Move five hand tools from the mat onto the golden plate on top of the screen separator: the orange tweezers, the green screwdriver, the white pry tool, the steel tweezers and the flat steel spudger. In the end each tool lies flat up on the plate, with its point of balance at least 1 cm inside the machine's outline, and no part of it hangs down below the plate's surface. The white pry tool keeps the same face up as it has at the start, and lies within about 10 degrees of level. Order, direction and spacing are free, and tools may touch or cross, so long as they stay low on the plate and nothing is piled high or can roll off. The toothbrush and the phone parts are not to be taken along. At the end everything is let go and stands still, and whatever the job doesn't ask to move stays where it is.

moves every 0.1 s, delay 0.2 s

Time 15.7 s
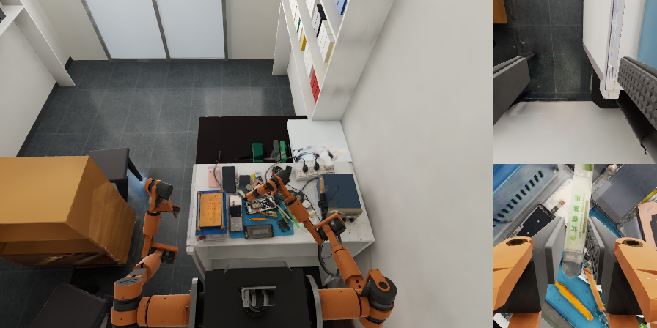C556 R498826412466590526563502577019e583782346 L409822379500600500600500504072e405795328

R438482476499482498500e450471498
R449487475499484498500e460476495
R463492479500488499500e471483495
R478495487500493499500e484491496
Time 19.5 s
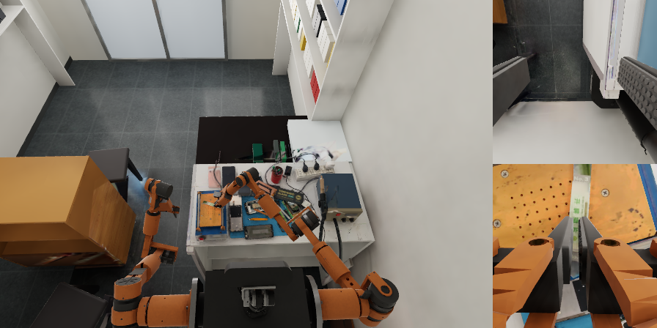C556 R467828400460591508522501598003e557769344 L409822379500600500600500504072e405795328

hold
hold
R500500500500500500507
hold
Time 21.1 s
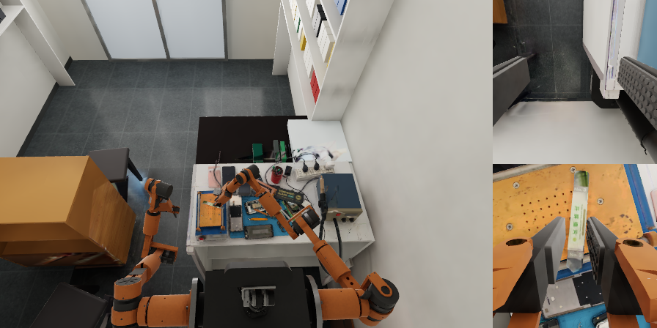C556 R467822400460591508521500598019e557768345 L409822379500600500600500504072e405795328

R500497500e497502497
Re497503497
hold
hold
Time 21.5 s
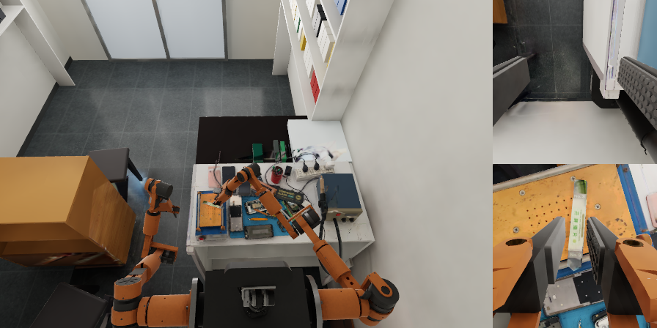C556 R467819400459591508522501598019e557767346 L409822379500600500600500504072e405795328

hold
R505502503501500501500e506506500
R521510510501499502500e522516503
R542521515501498504500e541526505
R559531513501496505500e559537502
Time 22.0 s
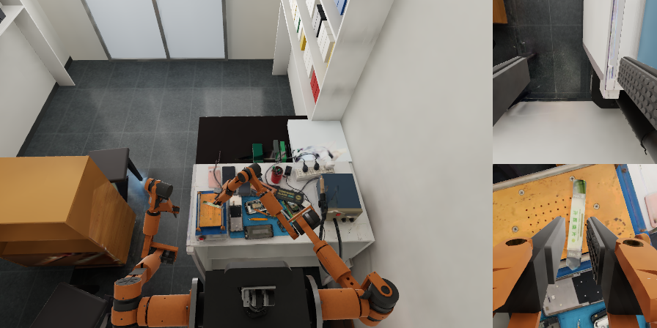C556 R470820402457590509520500598019e564771346 L409822379500600500600500504072e405795328

R573541505501495504500e571541495
R579547492501494502500e577541487
R577547479500492501500e577537480
R568543470499492501500e567529475
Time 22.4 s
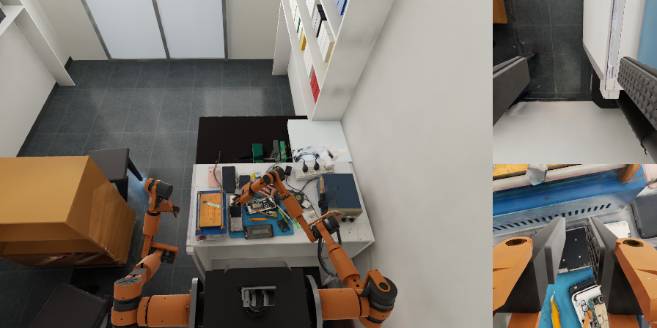C556 R498836404451587506511499599019e588785345 L409822379500600500600500504072e405795328

R555534470499494500500e555521476
R534522479499497500500e533511484
R513509492e512504493
R503502499
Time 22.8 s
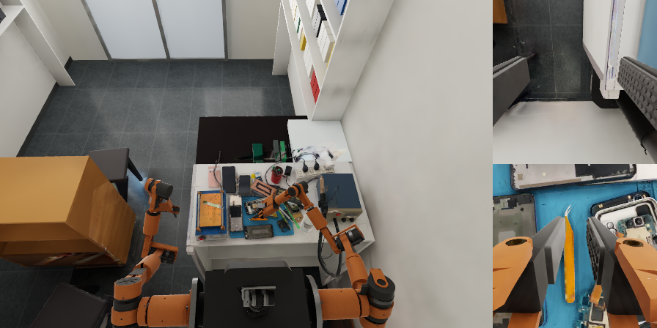C556 R521850393450587500502501600019e611795338 L409822379500600500600500504072e405795328

hold
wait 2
R500504499500499500500
R501509497500498500500
R501510497
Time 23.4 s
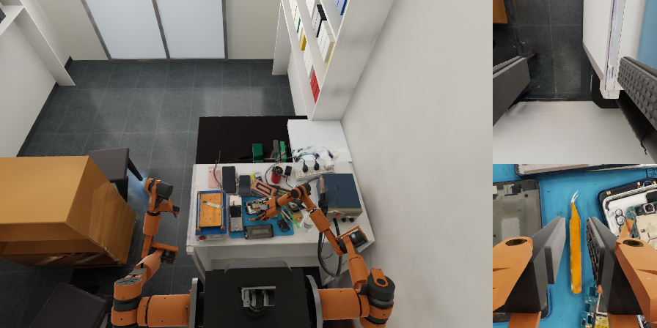C556 R522851393450586500501500600019e613796336 L409822379500600500600500504072e405795328

R500511498500499500500
R500509499
R500507500
R500505500
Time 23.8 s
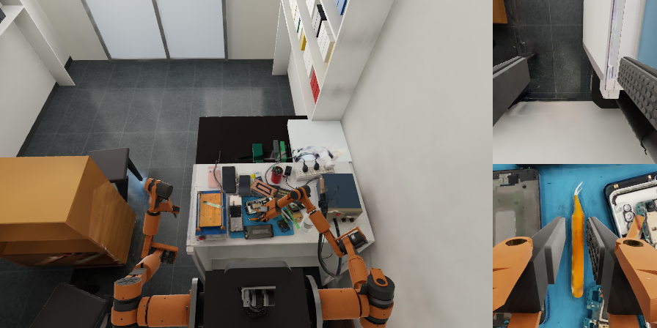C556 R522855392450586499499500600019e613797335 L409822379500600500600500504072e405795328

R500503500
R500502500500500500495
R500501500500500499495
R500500500500500499495
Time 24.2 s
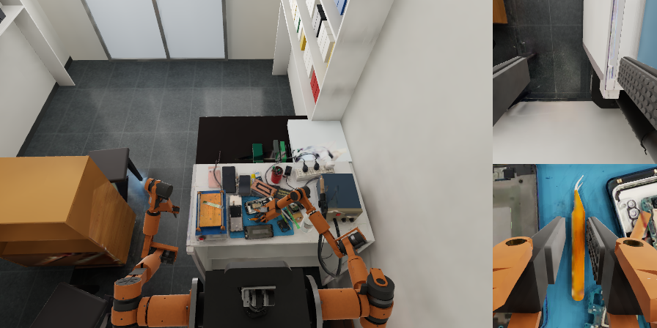C556 R522857392450586499499500600019e613798335 L409822379500600500600500504072e405795328

R500499500500500500494
R500500500500500500495
R500500500500500500495
R500500500500500500495
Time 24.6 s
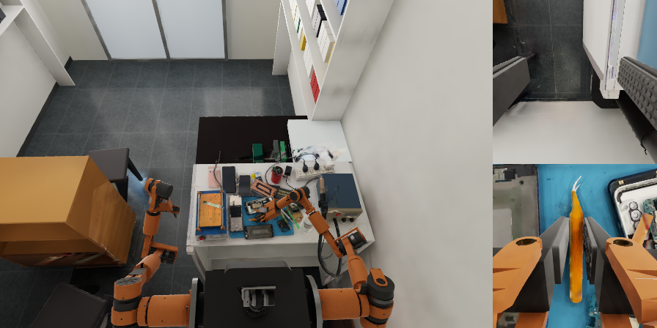C556 R521857392450586499499500600011e613798335 L409822379500600500600500504072e405795328

R500500500500500500495
R500500500500500500495
R500494500500500500507
R500488500
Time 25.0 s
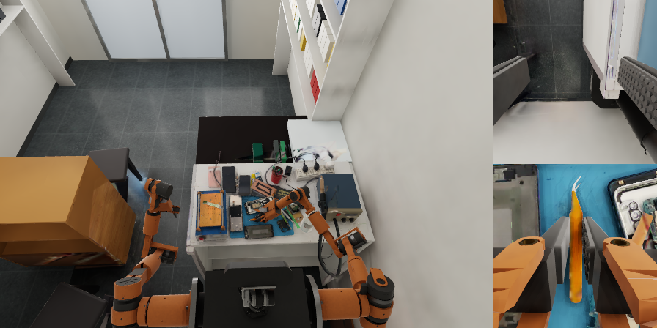C556 R521857392450586499499500600011e613798335 L409822379500600500600500504072e405795328

R500491501
R500491501
R500488500
R500491500
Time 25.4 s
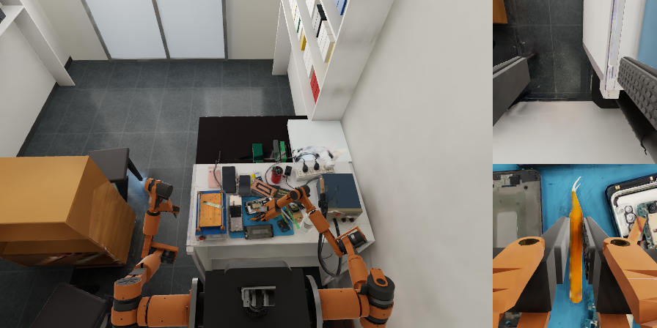C556 R522853392450587499499500600011e613797336 L409822379500600500600500504072e405795328

R500491500
R500488500
R500491500e495500500
R500491500e495501500
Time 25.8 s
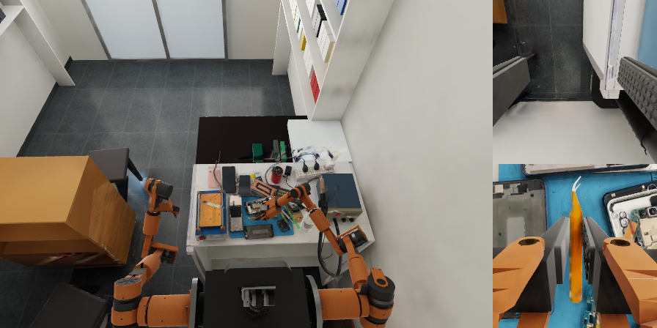C556 R522849392450587499499500600011e613796337 L409822379500600500600500504072e405795328

R500488500
R500492500
R500497500
hold
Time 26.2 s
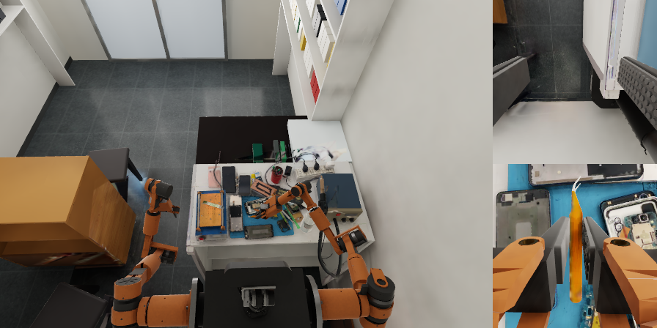C556 R522845392450587499499500600011e612795338 L409822379500600500600500504072e405795328

hold
hold
R493496507500501500500e493497504
R476486523501506501500e476491512
R454472539501511502500e455483519
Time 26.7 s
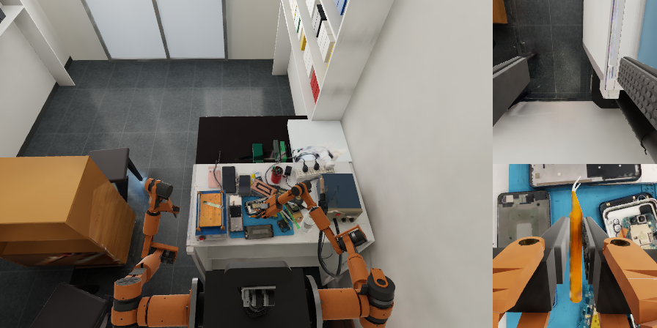C556 R521844392450587499499501600011e608793339 L409822379500600500600500504072e405795328

R435461545501513503500e437473524
R423456540501513503500e428465521
R415455526500512502500e423460514
R417459511500510500500e425457506
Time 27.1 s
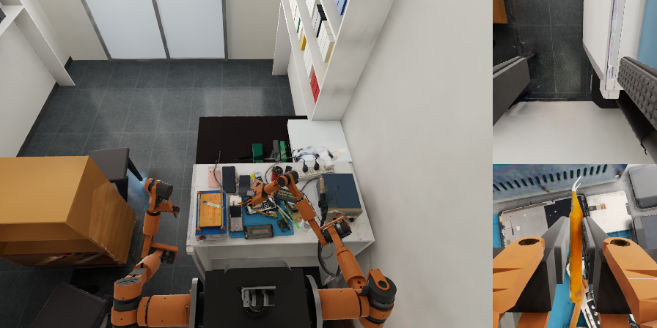C556 R495830409448585510519500598011e587784345 L409822379500600500600500504072e405795328

R426467497500506499500e435461499
R444478490499504498500e451469495
R464486490e470481495
R485494495e489494497
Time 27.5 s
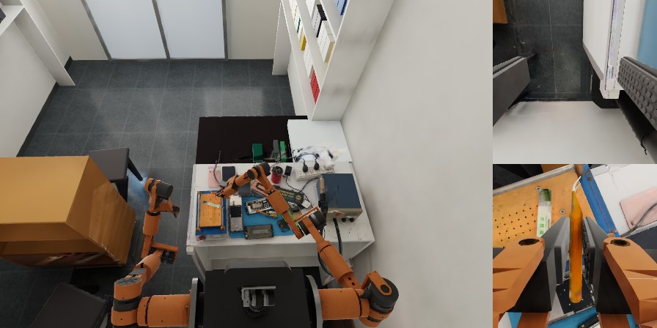C556 R465816410451586515531501595011e562770346 L409822379500600500600500504072e405795328

R498499499
hold
hold
hold
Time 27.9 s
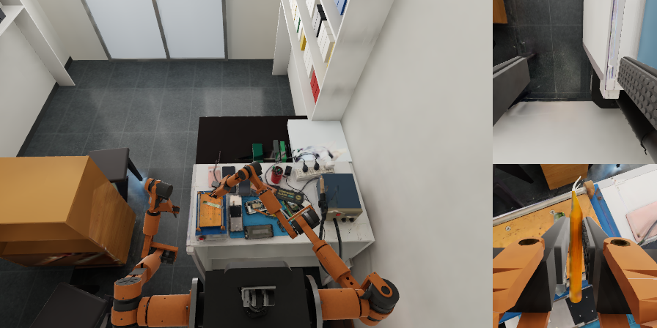C556 R462814408451586515531501595011e556766345 L409822379500600500600500504072e405795328

R500506501
R500512501
R500508500
R500508500
R499512500500501499500
R500509500
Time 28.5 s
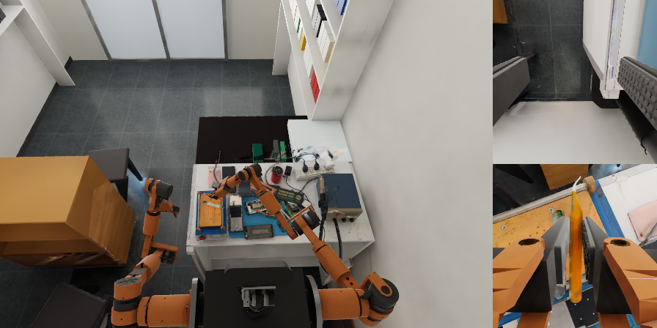C556 R461817409451586515531501595011e556767345 L409822379500600500600500504072e405795328

R500508500
R500512500
R500509499
R500507500
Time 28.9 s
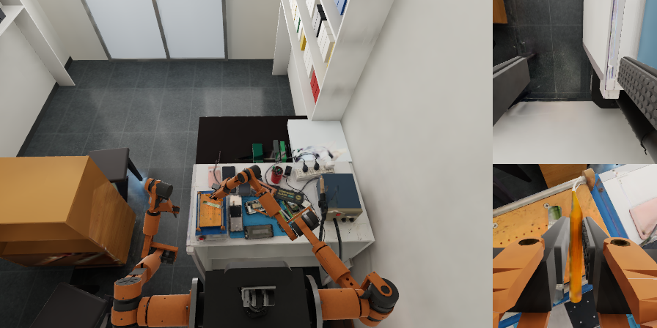C556 R461821409451586516533501595011e556768344 L409822379500600500600500504072e405795328

R500510500
R500509500
R500508500
R500508500
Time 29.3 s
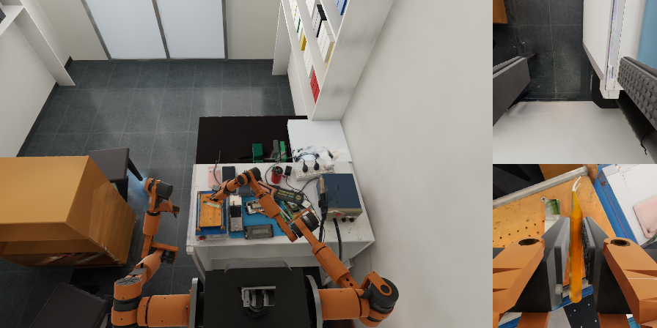C556 R461826409452586516533501595011e556770343 L409822379500600500600500504072e405795328

R500507500
R500504500
R500503499
R499502500500500499514
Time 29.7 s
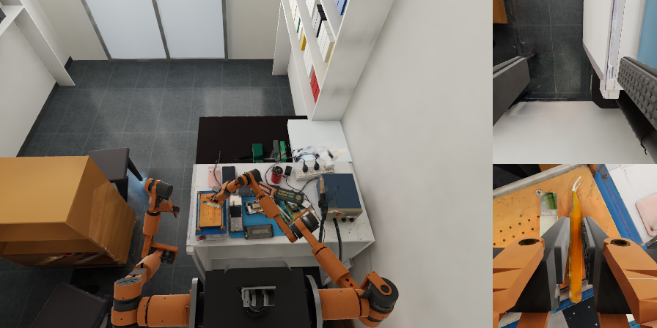C556 R461829409452586516533501595011e556770343 L409822379500600500600500504072e405795328

R499501500500500499514e496497499
R500499500500500500510
hold
hold
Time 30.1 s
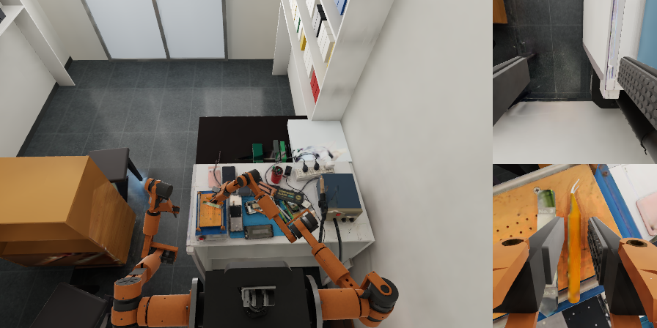C556 R461829409452587516533501594023e555770342 L409822379500600500600500504072e405795328

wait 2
R500494500
R500488500
R500491500
R500491500500500500495
